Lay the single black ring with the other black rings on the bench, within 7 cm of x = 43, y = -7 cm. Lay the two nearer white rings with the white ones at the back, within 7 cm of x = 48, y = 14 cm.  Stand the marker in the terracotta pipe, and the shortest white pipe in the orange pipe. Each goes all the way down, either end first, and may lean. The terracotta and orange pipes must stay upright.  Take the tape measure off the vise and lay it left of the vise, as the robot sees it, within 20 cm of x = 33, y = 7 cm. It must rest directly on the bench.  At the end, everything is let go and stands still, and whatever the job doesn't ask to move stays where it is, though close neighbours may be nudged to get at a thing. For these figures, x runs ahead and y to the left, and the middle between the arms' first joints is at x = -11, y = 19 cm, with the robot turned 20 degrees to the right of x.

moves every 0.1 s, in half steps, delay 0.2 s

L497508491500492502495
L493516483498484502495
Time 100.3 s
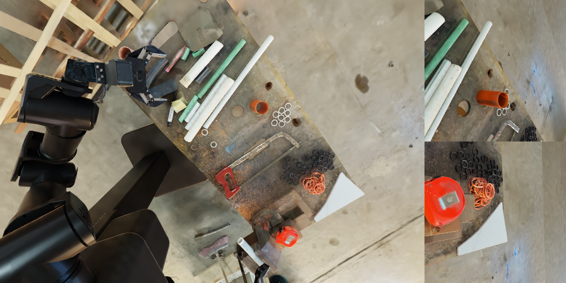C606 R561634089567556549558501419107e454631059 L472638257580560497495502400107e383622189

L487536455493466503479
L479554440493450507482e437440413
L473566417488440510467
L458580408487432516477e391370448
L452592395485424516465e411374451
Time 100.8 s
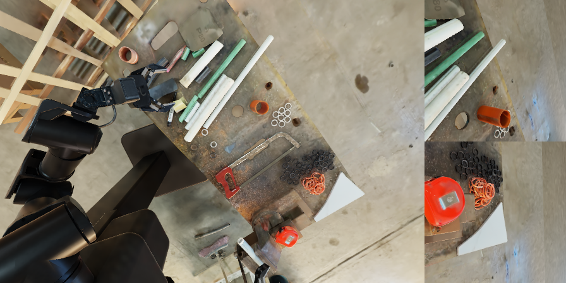C606 R561634089567556549558501419107e454631059 L470646250576561522528500404080e377615177

L446600382483414518476e427386464
L443610377481406517465e455420466
L440618373477400519476e482458471
L444626382475404518484e508502477
L454626393477412517495e529536486
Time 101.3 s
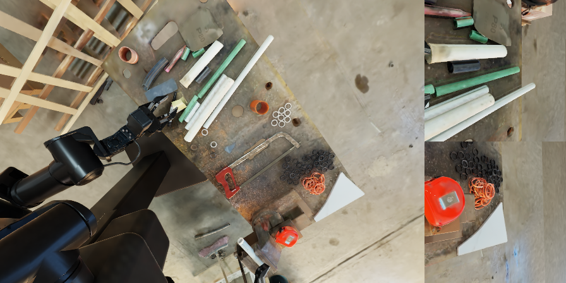C606 R561634089567556549558501419107e454631059 L463662236551567554574499432029e366601170

L478596422482442509500
L506556452489474502500
L503518492498488502500e511518508
L505506495e502508512
hold
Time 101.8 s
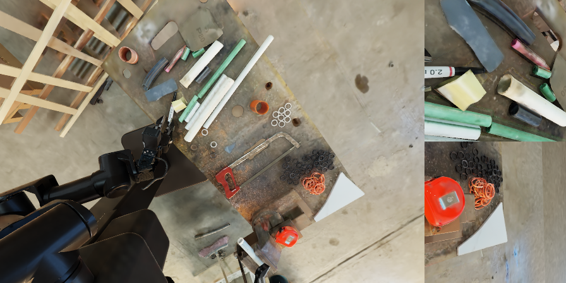C606 R561634089567556549558501419107e454631059 L457680222517577562596501472024e370605167

hold
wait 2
L498510498500498500500
L496518497500496498500
L497532495500494498500e502512525
L495544493500492500500e503516533
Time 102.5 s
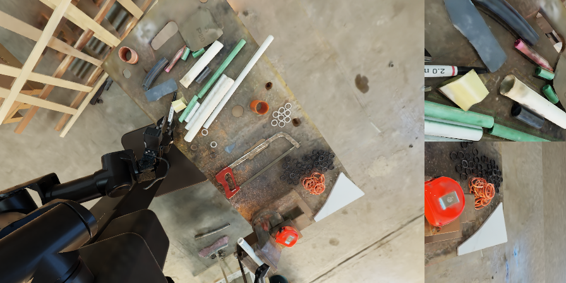C606 R561634089567556549558501419107e454631059 L457682222517576562596500473024e370607169

L499540494
L501528496
L502512500e498506524
L502504500e496504524
hold
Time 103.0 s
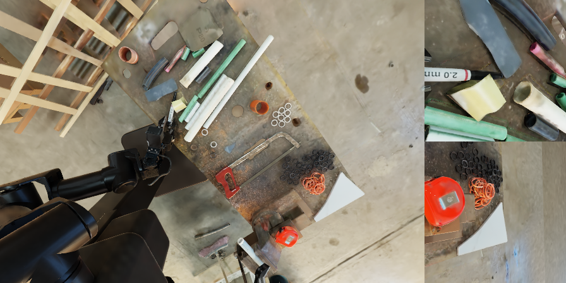C606 R561634089567556549558501419107e454631059 L456689221515576563597500477024e371609172

hold
hold
L502504500
L500506500
L500504500e495502542
L500504498e493504554
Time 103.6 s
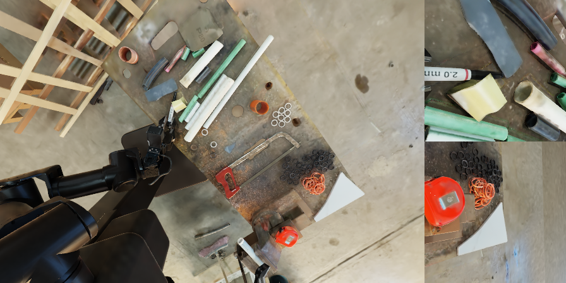C606 R561634089567556549558501419107e454631059 L456690221515576563597500476024e371610176

L504506499
L503506496
L500500500
L500500500
hold
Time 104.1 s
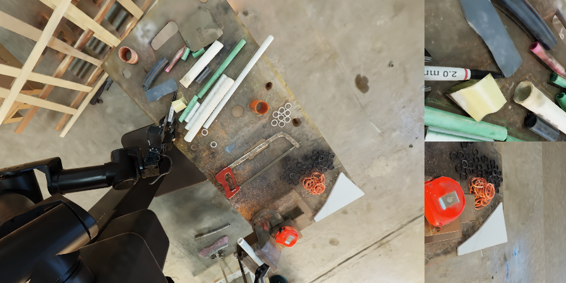C606 R561634089567556549558501419107e454631059 L456690222515576563597500477024e370610181

hold
L500500500500500500476
L500500500500500500476
L500502500500500500486
L500502500500500500486
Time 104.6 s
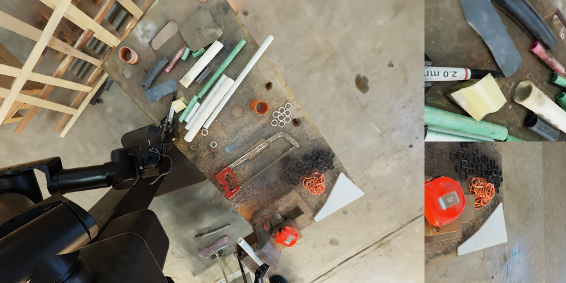C606 R561634089567556549558501419107e454631059 L456690222515576563597500476015e370610182

L500500500500500500486
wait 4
L492500485
L487498469
L478492448e485482506
L474486435e482478511
L473452455
L471418481
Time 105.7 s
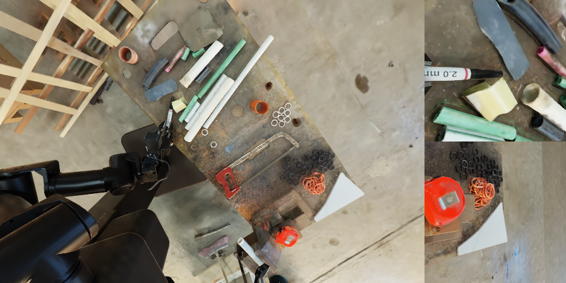C606 R561634089567556549558501419107e454631059 L453689214515576564597500477015e367606184

L472406524497524518490
L472418548494546538490
L480416576497558542490
L481418580497558542490
L480420584497560544490e523402646
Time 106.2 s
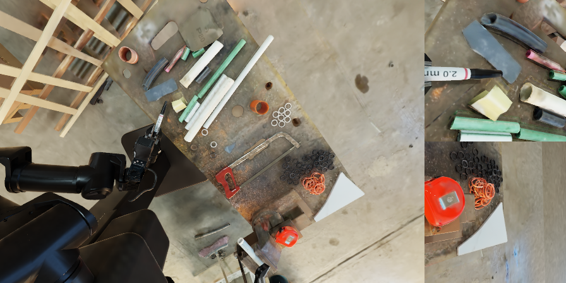C606 R561634089567556549558501419107e454631059 L445671217512583554586518452015e362591204

L480422584497560544490e537396623
L481428590499558542490
L479436592499560542490
L476446595499560544490
L474454597499558544490
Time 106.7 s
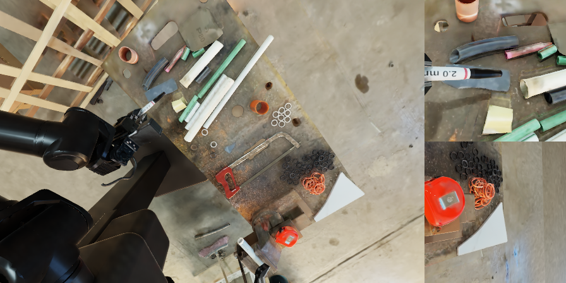C606 R561634089567556549558501419107e454631059 L437655235502591541536538415015e370570235

L474464597497556544490
L473472595497556544490
L471482595495556544490
L471488595495556544490e555412533
L460490599492564551490e569364525
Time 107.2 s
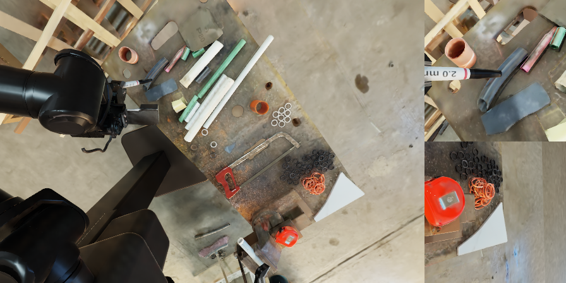C606 R561634089567556549558501419107e454631059 L429648257486591539476536410015e382558247

L450492607490574563490e596338522
L448492611487582571490e615336519
L445492613481590578490e629350517
L453494590480584574490e617384515
L457496568481574566490e597420512
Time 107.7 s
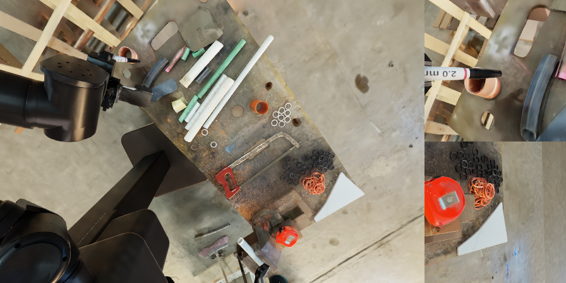C606 R561634089567556549558501419107e454631059 L422647276478587545445526421015e391541250

L464500535486550548490e567454509
L472500512494522527490e536482506
L490502500499504508490
hold
hold
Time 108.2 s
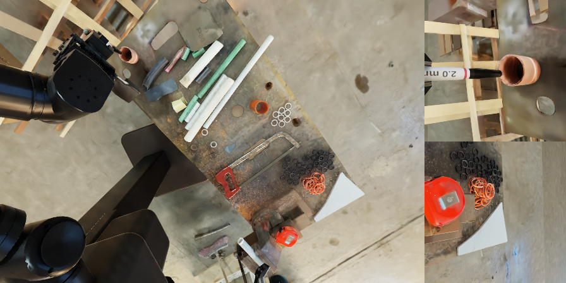C606 R561634089567556549558501419107e454631059 L416646285467582547419501442015e403529252

L503502496
L503502496
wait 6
L501506506
L502510512
L501514516500502500490
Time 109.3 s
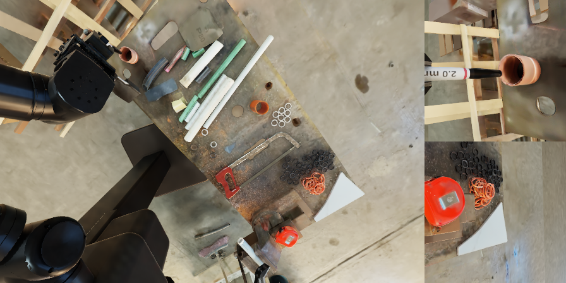C606 R561634089567556549558501419107e454631059 L417647285467582547419501442015e403530252

L499514516e480522501
L499520506e473534504
L501528496
L506546491
L506558489
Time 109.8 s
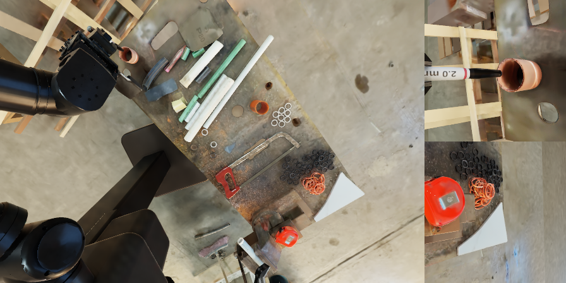C606 R561634089567556549558501419107e454631059 L418651287468582547418501443015e401537254

L505560485e493572517
L502552486e490566511
L502540488
L503528494
L500514498500500500517
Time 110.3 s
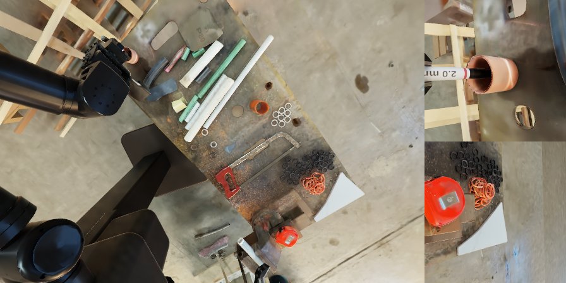C606 R561634089567556549558501419107e454631059 L419664284468582547418501443015e400550257

L498504500500500502517
L498502500500500502515
L500502502500500500505
hold
hold
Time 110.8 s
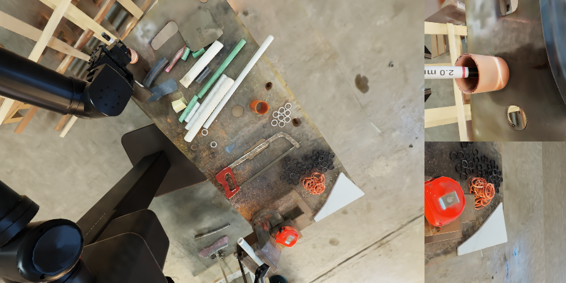C606 R561634089567556549558501419107e454631059 L420666284468582547418501443031e401552258

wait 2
L503488494
L506476487
L531464469494506499500
L552458454486514500500
L581482438472532499500
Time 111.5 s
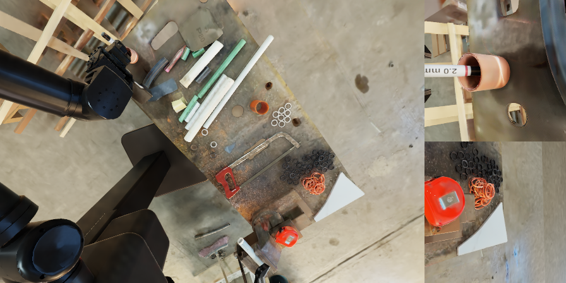C606 R561634089567556549558501419107e454631059 L422662281468583546418499443031e400551257

L598508433462544500500e491494494
L605520430458548499494e490514498
L606522434458546497494
L612520435458546497492
L611520437458546497495
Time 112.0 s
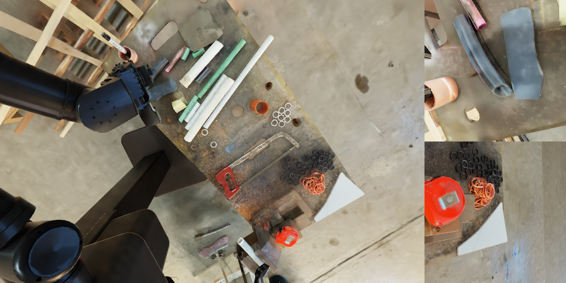C606 R561634089567556549558501419107e454631059 L444663263480595524403485480027e401551257

L612520435456546497495
L612520435456546497500
L613526437456548497495
L609532439456548497500
L587548451460542496500
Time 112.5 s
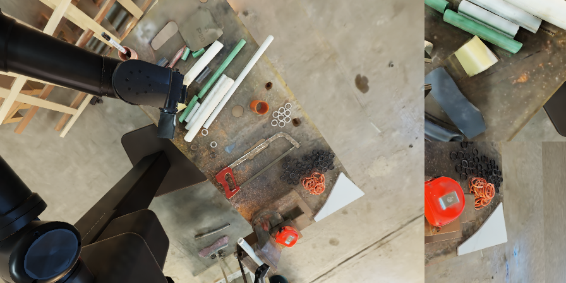C606 R561634089567556549558501419107e454631059 L470669245483598492405486529019e410567260

L566562466462538496500
L537556484474526500500e573564486
L521542493484514499500e555536489
L510518502494506501500
L506506501
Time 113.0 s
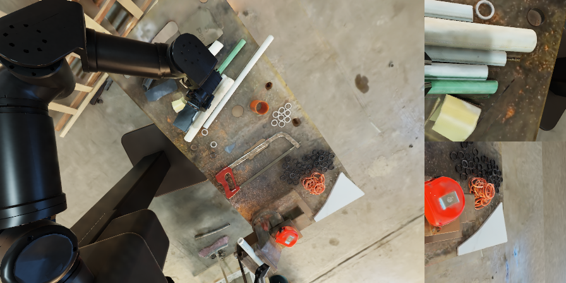C606 R561634089567556549558501419107e454631059 L484682236479593470419500558017e425589258

hold
hold
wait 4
L500512500
L502522502
L500524500
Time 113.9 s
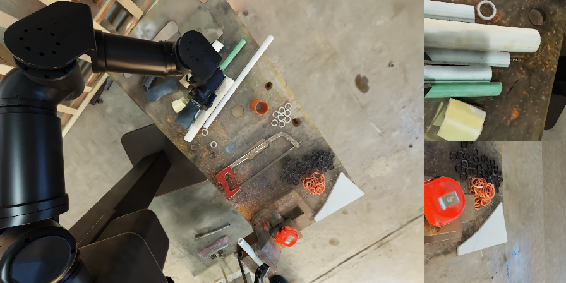C606 R561634089567556549558501419107e454631059 L485683237478593469419500558017e428591257

L498522500
L498514500500502500508
L498506500500502500508
L498502500500500500506
hold
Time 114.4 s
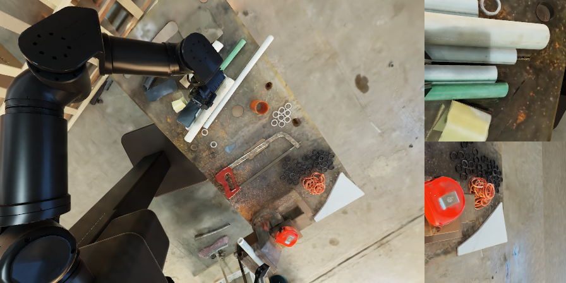C606 R561634089567556549558501419107e454631059 L485687237478593469419500559023e430593256

hold
hold
L500504500
L500506500
L500508500
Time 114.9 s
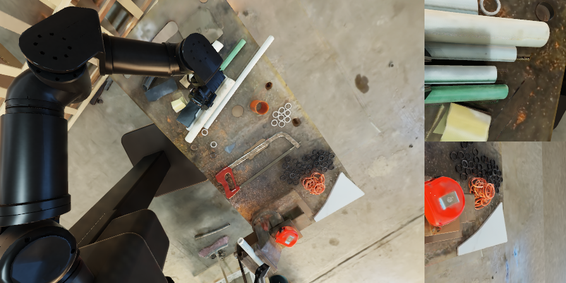C606 R561634089567556549558501419107e454631059 L485687237478593469419500559024e430593256

L500508498
L498508498
L498506498
L500506500
L500506500
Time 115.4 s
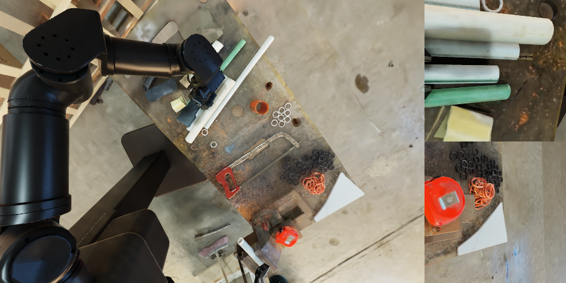C606 R561634089567556549558501419107e454631059 L485689237478593469419500559024e431594256

L500506498
L500508498
L500508498
L500504500500500500484
L500502500500500500484
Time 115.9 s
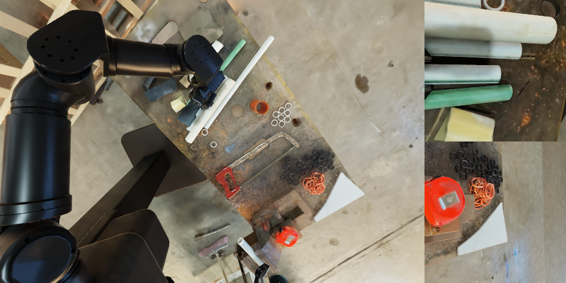C606 R561634089567556549558501419107e454631059 L485690237478593469419500559025e431594255

L500502500500500500489
L500502500500500500489
L500500500500500500489
L500500500
L498500500
L500500500
L500500500
L500486500
L500470500502500498490
L514432502517506481490
L528402502532512463490
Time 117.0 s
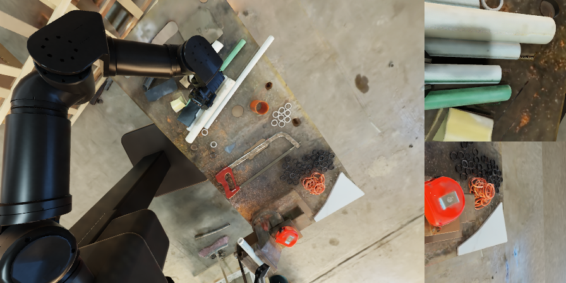C606 R561634089567556549558501419107e454631059 L485688237478593470419500559021e428591256

L553384496540516454490
L568382493542516452490
L583382489543518448490
L588384494545518447490
L597400491545518447490
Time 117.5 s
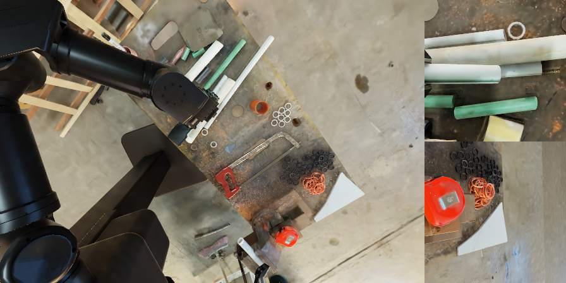C606 R561634089567556549558501419107e454631059 L499663238515599506428506569021e419579260

L603414490545518448490
L616440484543518448490
L624458486543516448490
L616486486540514454490e566562482
L609502487537512459490e570558479
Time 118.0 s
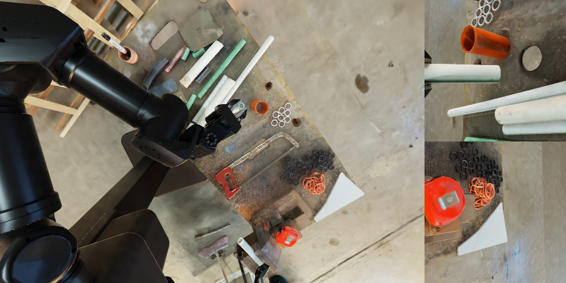C606 R561634089567556549558501419107e454631059 L528642238562569539443505582021e422582259

L581506491527510474490
L552504494515506484490
L524500502507502493490
L508502499
hold
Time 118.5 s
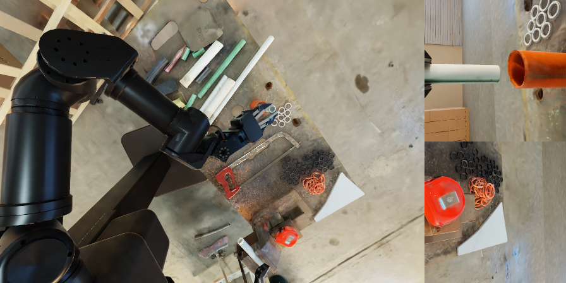C606 R561634089567556549558501419107e454631059 L546642236578544545450500586021e433593256

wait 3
L504510501
L506522499
L503544496
L497560495
L492572497
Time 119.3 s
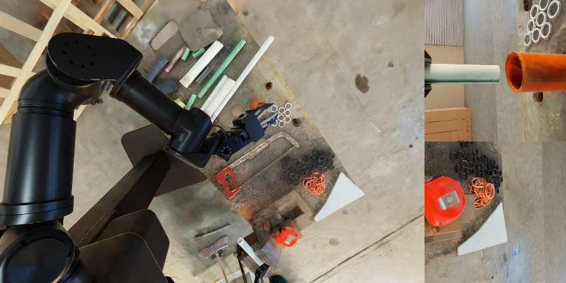C606 R561634089567556549558501419107e454631059 L547645236578543545450500586021e435596254

L492572497
L492564497
L492556497
L494540499
L494530499
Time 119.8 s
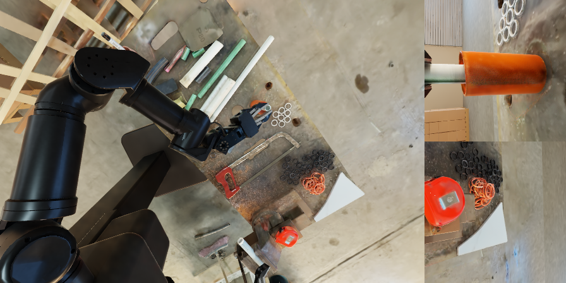C606 R561634089567556549558501419107e454631059 L546661236578544545450500586021e436602250

L498516500498500500514
L498508498498500500511
L498502500500500500509
Le508494503
hold
